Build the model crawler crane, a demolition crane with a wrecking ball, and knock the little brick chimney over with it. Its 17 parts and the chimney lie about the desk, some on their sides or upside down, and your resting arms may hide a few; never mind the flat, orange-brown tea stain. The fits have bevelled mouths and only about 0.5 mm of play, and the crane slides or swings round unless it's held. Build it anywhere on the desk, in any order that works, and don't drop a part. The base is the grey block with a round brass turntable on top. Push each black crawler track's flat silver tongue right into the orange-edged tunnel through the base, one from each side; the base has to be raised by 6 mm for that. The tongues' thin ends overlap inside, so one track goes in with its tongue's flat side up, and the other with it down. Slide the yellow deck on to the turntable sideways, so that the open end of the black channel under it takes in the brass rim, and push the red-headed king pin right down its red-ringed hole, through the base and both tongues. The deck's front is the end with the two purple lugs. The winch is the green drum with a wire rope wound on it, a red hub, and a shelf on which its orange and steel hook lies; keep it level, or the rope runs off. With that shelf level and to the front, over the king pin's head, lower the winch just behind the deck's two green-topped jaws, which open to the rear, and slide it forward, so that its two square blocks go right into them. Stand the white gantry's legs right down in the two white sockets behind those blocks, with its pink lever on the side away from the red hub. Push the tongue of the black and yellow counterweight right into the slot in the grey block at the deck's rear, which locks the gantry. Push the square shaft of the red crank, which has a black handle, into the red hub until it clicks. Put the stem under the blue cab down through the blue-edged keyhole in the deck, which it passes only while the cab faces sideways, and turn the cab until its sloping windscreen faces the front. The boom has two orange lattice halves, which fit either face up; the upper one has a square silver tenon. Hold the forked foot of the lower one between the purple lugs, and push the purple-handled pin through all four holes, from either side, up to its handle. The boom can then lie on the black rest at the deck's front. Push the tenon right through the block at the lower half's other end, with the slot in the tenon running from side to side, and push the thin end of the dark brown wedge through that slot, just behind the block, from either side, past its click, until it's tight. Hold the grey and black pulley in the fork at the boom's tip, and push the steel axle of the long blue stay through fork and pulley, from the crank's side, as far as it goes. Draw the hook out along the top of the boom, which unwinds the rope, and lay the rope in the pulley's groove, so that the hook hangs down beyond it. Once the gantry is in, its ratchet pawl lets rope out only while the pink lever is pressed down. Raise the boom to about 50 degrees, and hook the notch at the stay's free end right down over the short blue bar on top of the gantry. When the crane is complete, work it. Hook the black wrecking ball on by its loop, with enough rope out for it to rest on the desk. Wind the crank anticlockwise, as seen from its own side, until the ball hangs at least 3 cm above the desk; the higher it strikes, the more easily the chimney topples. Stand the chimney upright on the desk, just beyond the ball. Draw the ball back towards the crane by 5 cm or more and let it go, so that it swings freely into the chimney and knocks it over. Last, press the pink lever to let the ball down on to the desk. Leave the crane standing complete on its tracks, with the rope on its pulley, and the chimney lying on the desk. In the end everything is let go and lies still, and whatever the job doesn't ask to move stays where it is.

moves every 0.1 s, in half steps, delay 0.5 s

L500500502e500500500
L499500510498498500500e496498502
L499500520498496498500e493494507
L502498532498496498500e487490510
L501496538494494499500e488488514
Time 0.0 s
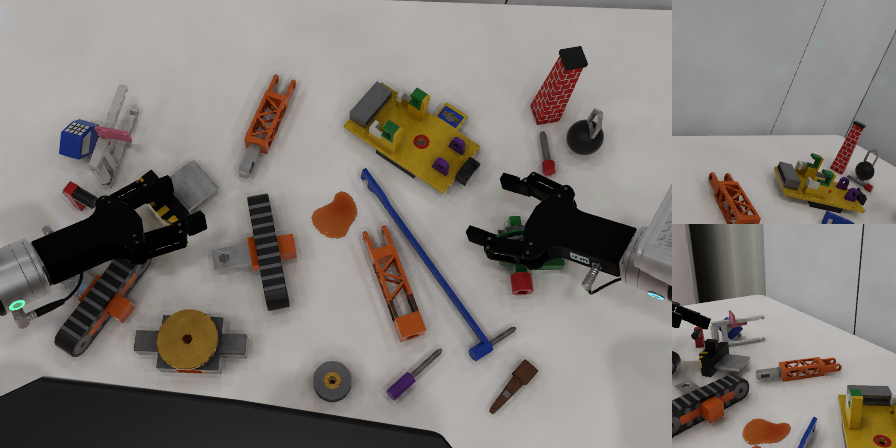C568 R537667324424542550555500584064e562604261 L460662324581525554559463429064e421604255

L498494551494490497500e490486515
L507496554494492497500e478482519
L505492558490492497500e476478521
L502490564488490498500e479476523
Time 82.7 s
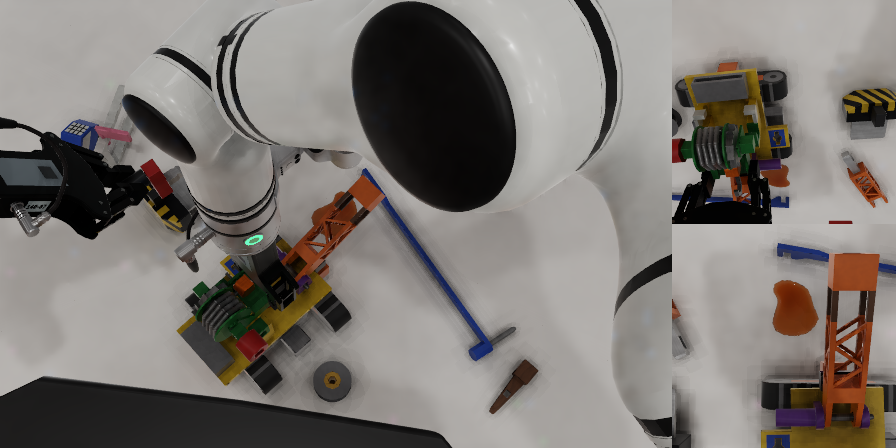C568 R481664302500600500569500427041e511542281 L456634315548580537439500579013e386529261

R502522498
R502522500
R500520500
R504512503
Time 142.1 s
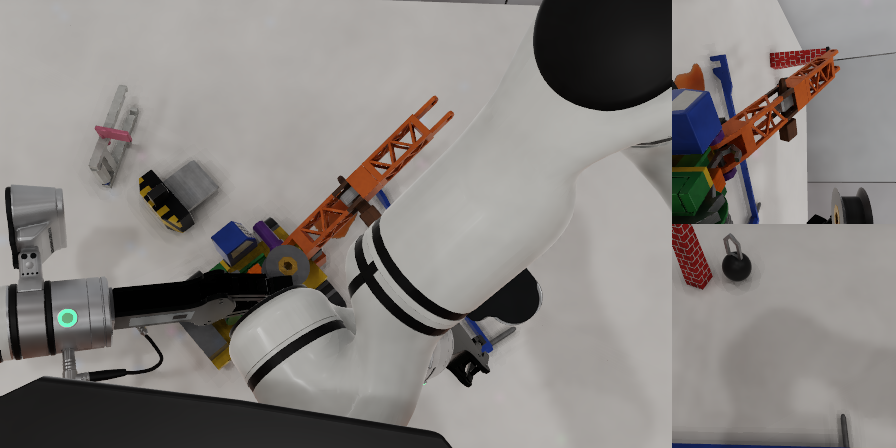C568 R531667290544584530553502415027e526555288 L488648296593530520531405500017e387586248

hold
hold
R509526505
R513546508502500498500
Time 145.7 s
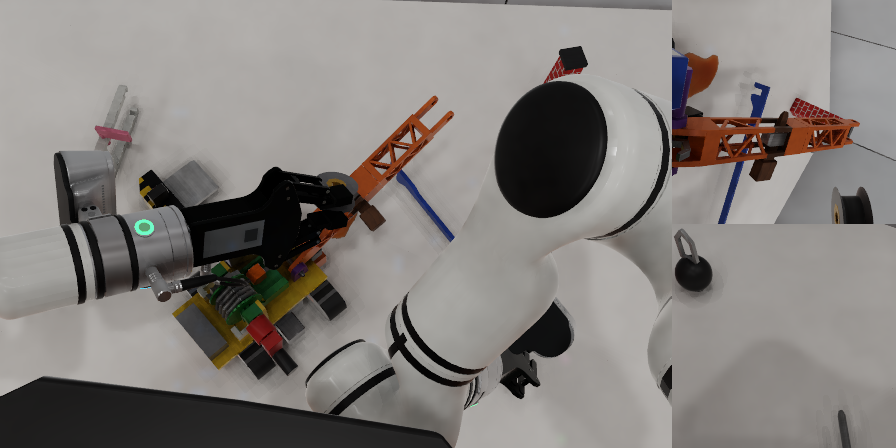C568 R551678292550580532560494420013e531566288 L504640318583540539507423564017e394582261

R516446577485416508490e588394493 L559506551427456483490
R504466548495456507490e551438492 L539500535456472489490e582420544
R495470541495454507490 L530492549461468491490e573464521
R497480527497464504490 L531490540467474492490
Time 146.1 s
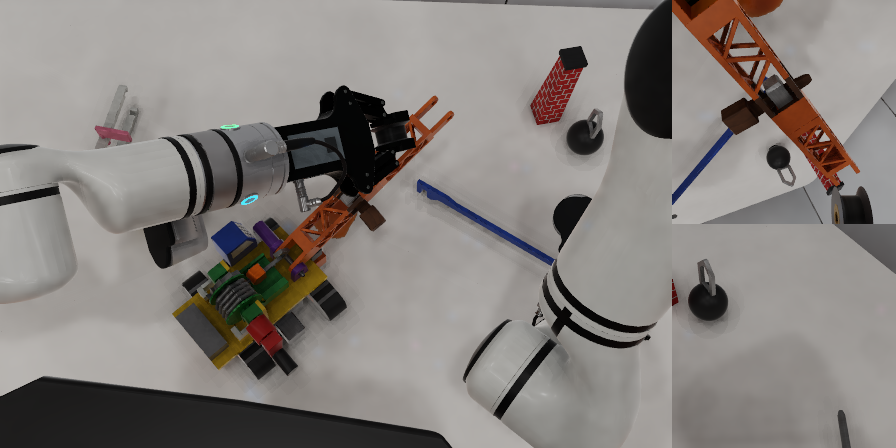C568 R570671303540582540586481453013e544555292 L516638334574551544466473590017e409576276

R505468540503462508490 L520514514469482492490
R483470544500440512490 L505530505479492497490
R481460555506438513490 L495522509488494498490
R471464546510442515490 L498516498494498501490
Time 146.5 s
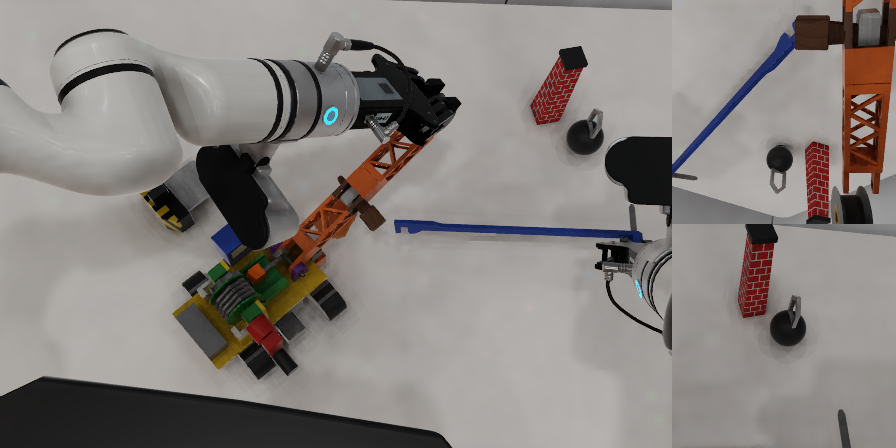C568 R570664313515588545598482500013e559540290 L524638345567562541442510581017e426566285

R450474533512452517490 L500506496
R444486519512460517490
R416500504506472517490
R417512494503482512490e481528527
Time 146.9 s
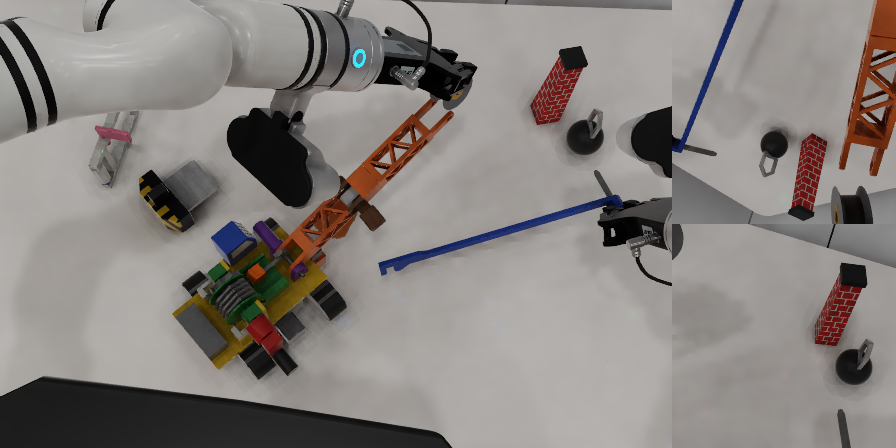C568 R565657323489587549592491537013e576533283 L527640348567565537436525573017e432568285

R413506501501490512490e464518537
R427496515503494510490
R467500510
R488500503
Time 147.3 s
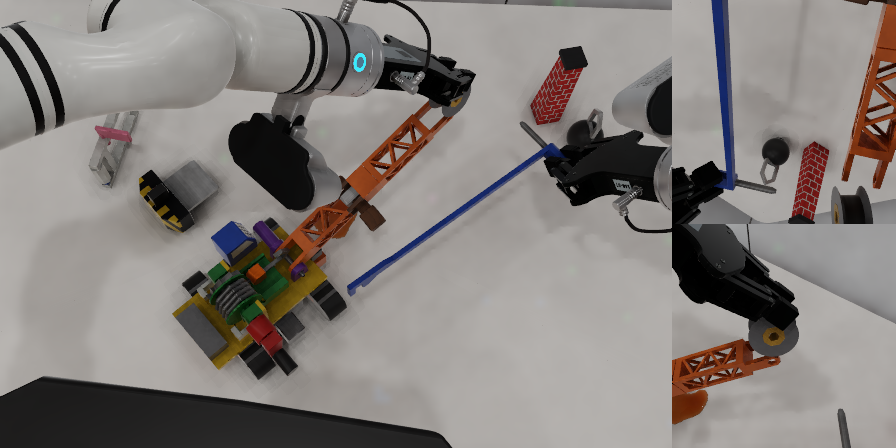C568 R549652330463579549578498562013e590536275 L527641347567565536436525572017e433569285

hold
hold
hold
L496502502
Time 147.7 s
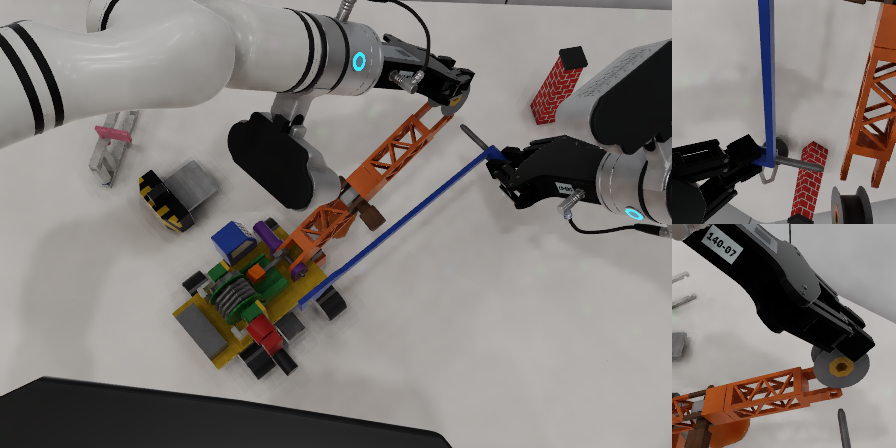C568 R536653330456576548575502566013e587539278 L527641347566565537436525572017e433569285

L495506505498500500490
L493508505
L494512501
L496512502
L496512502
L498512498505500505490
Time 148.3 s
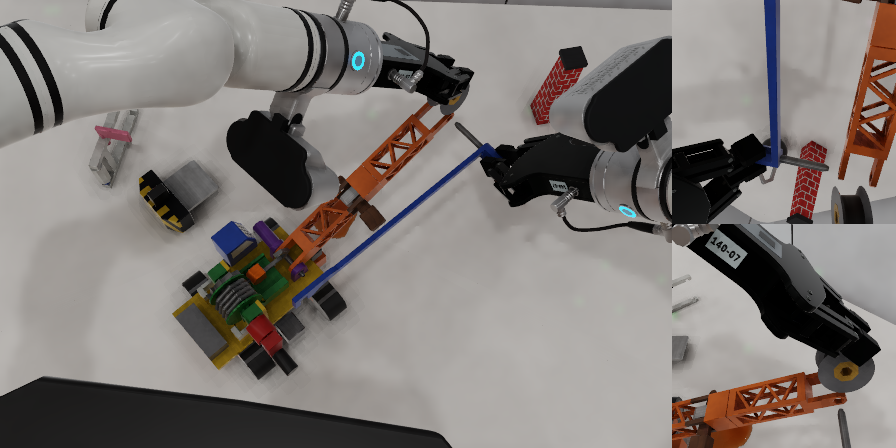C568 R536653331456576548575502566013e586539279 L526641349566565537436524573017e433569285

L500512496511500511490
L505504495523502519490
L506500497525502521490
L514488498524508515490
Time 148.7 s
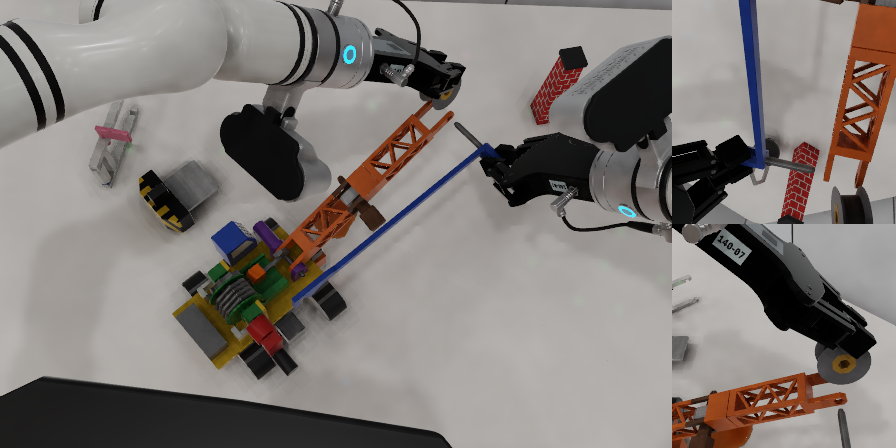C568 R536653331456576548575502566013e586539279 L525642350566565537436525572017e434569284

L516486498515510508490
L505502495507506505490
L503512496502500504490
L503514494
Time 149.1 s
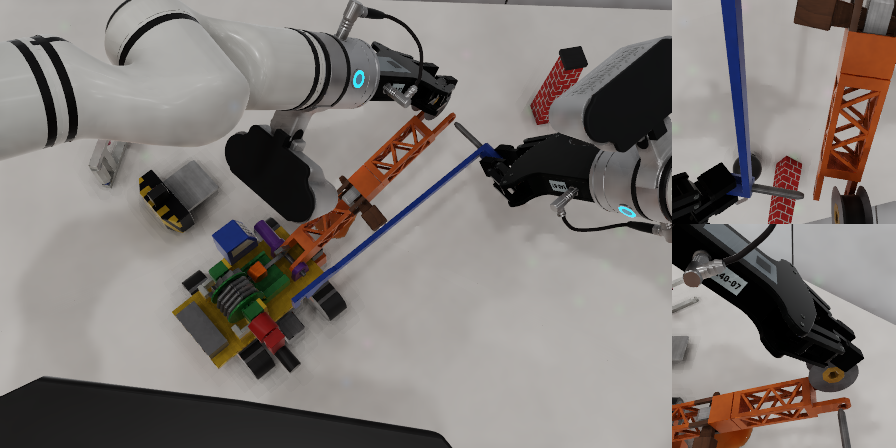C568 R536653331456576548575502566013e586539279 L523646349557569545431511571017e436565286

L503516492500502502490
L501516494502500504490
L501516492
L501518490
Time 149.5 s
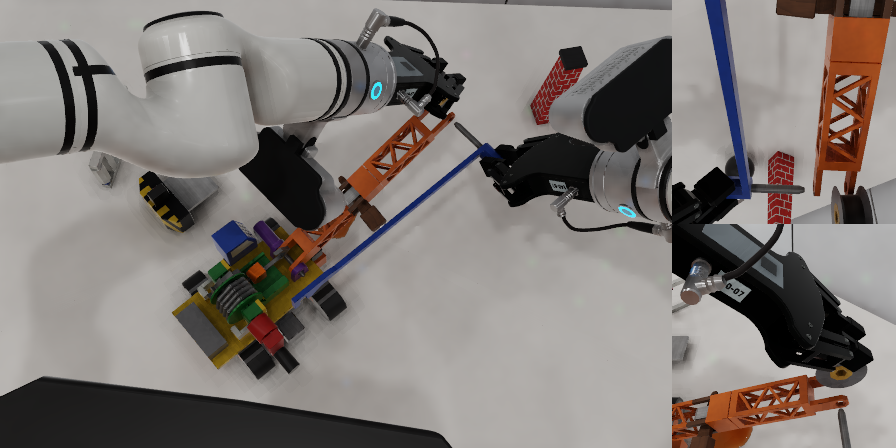C568 R536653331456576548575502566013e586539279 L525645349556567548434502575017e439561286

L500500500500500500490
L500500500
hold
hold
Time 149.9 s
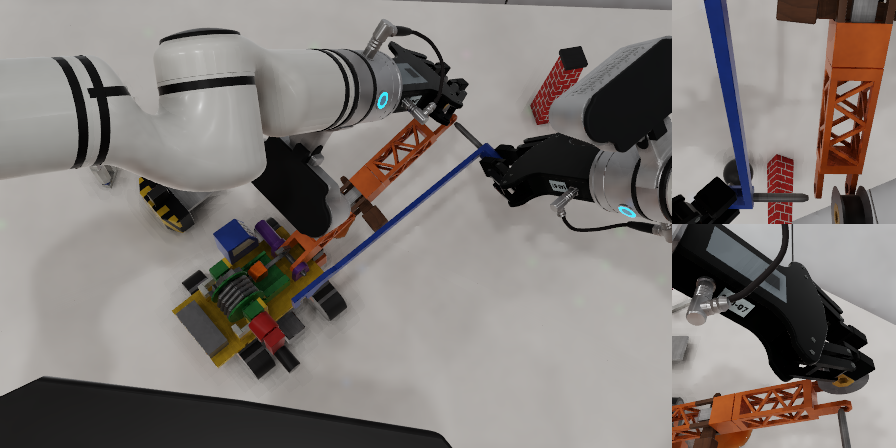C568 R536653331456576548575502566014e586539279 L526646349555567549434499575017e439563286

L500504498
L500504498
L500494498
L500482498
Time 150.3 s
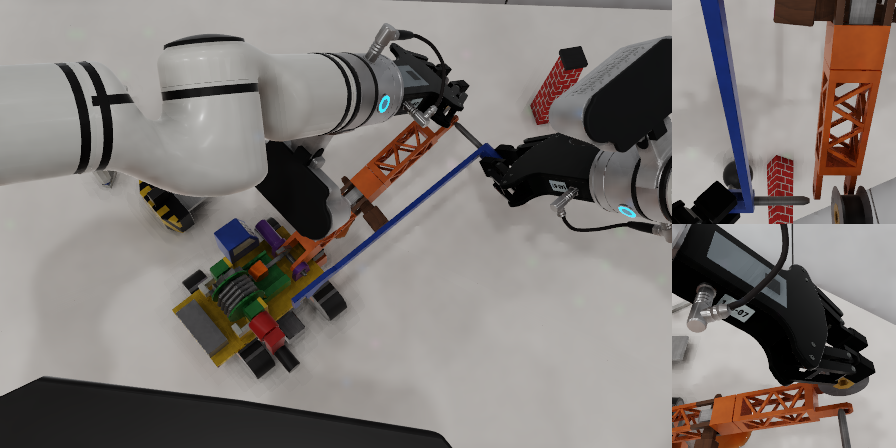C568 R536653331456576548575502566014e586539279 L526646349556567549434499575017e439564286

L500474498
L500470502
L503472496502502500490
L509474489502504502490
L507488491
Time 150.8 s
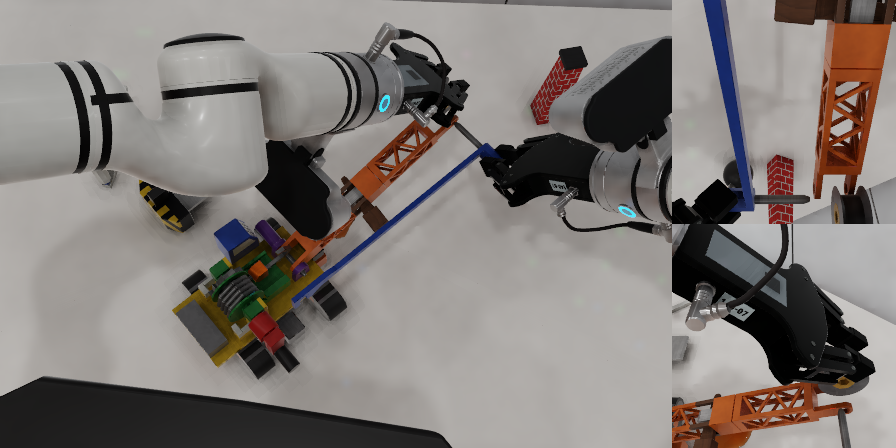C568 R536653331456576548575502566014e586539279 L526645348555567549434500575017e439563286

L502500500
L498506502
L500510502
L502506502
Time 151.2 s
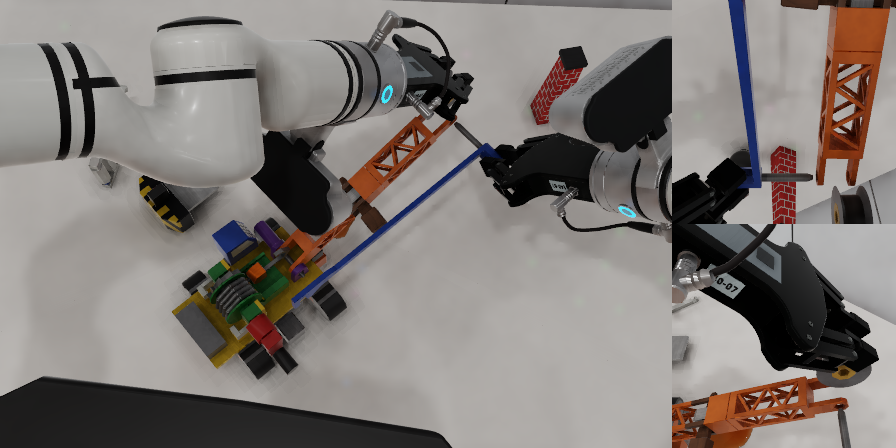C568 R536653331456576548575502566014e586539279 L527641346556568548435499576017e438560287

hold
hold
hold
hold
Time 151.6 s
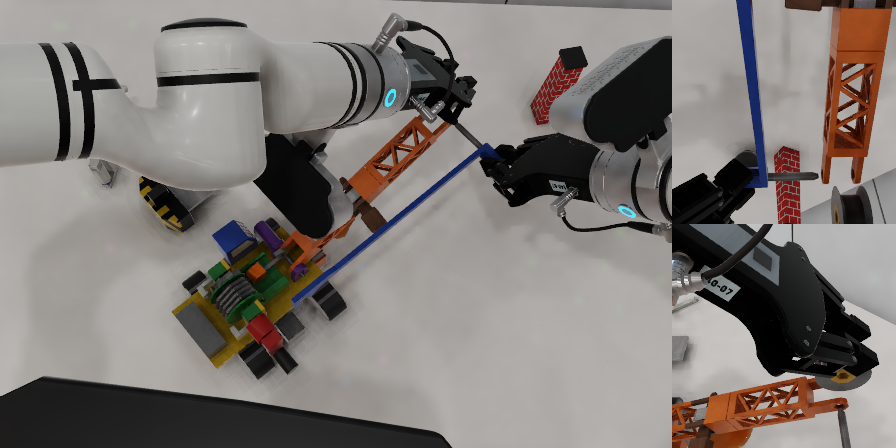C568 R536653331456576548575502566014e586539279 L527641346556567549435499576017e438560287

L500500500
L502500498
L502502498
L502506498
L500506500
L500504500
L500504500
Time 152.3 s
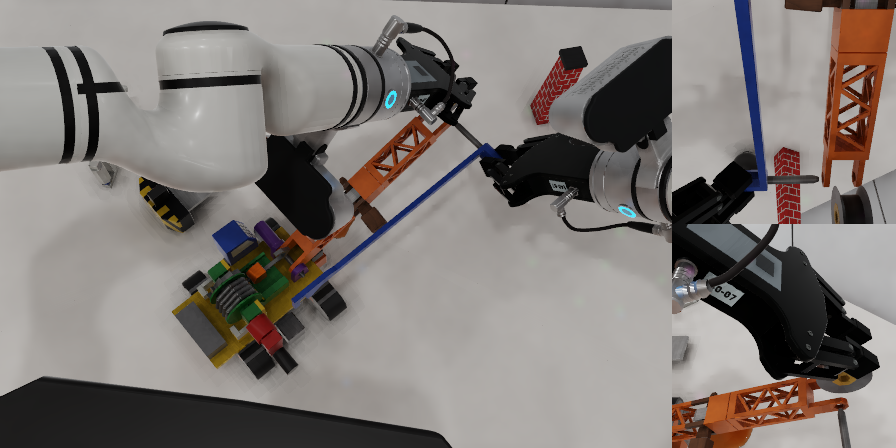C568 R536653331456576548575502566014e586539279 L527642347556567549435498576017e438561287

L500506500
L498510500
L498512500
L498514500
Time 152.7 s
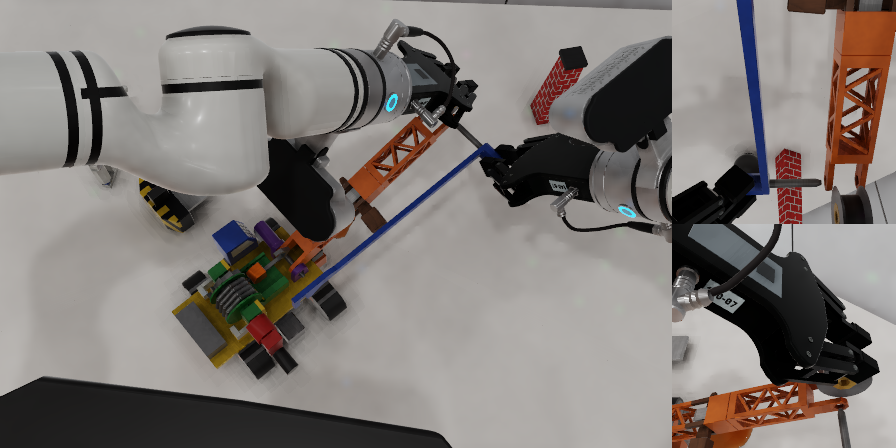C568 R536653331456576548575502566014e586539279 L527643346556567548435499576017e438562286

L500514500
L500516500
L500514500
L500514498
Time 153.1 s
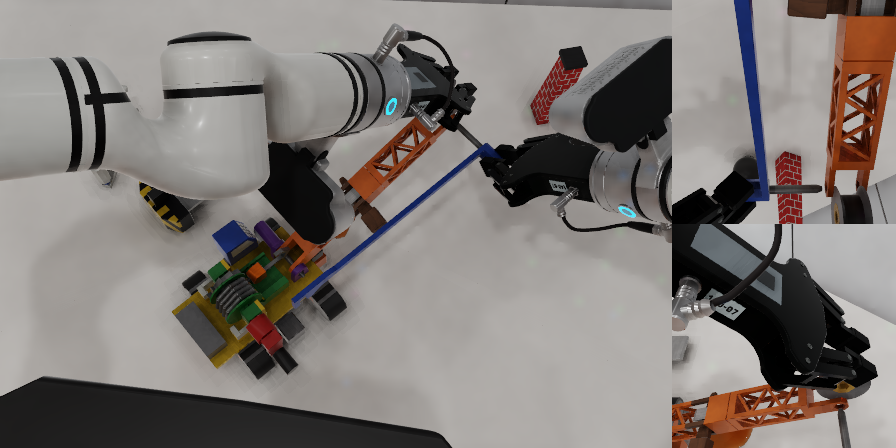C568 R536653331456576548575502566014e586539279 L527644346556567548435499576017e439563286

L500514500
L500510500
hold
hold
